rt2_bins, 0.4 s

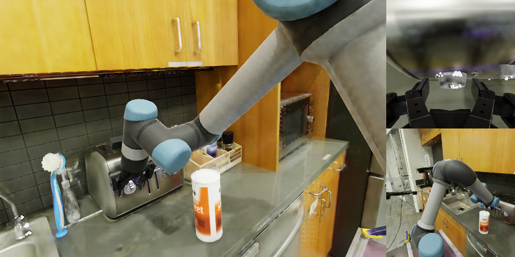R 689 201 108, 44 3 -90, -3 -100 -5, 56. Camera 100 419 438, 74 -62 -25, -65 -75 -8

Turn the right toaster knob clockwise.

0 109 82 137 117 128 129 86
